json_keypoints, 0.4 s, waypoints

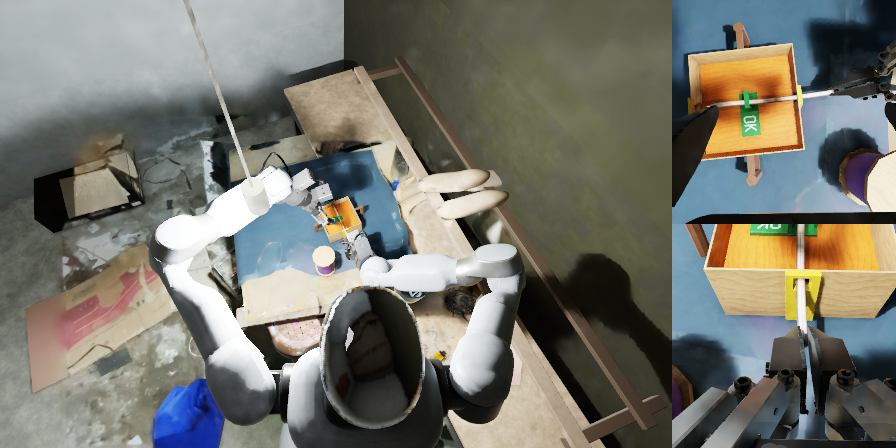R 569 -9 73, 72 22 -65, 36 -93 9, 6. L 608 54 212, 15 -56 -82, -97 -25 0, 98. Camera -86 40 1342, 50 0 -87, -3 -100 -2
{"right": {"points": [481.8, -35.8, 151.1, 564.0, 3.0, 71.6, 573.5, -21.4, 73.9]}, "left": {"points": [590.4, 121.2, 310.1, 551.1, 39.1, 212.2, 665.0, 69.2, 212.1]}}

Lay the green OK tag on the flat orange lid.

{"right": {"points": [497.0, -29.2, 150.4, 580.3, 5.8, 70.8, 587.3, -12.9, 72.5]}, "left": {"points": [591.5, 121.7, 310.3, 551.7, 39.4, 212.5, 666.0, 70.4, 211.6]}}
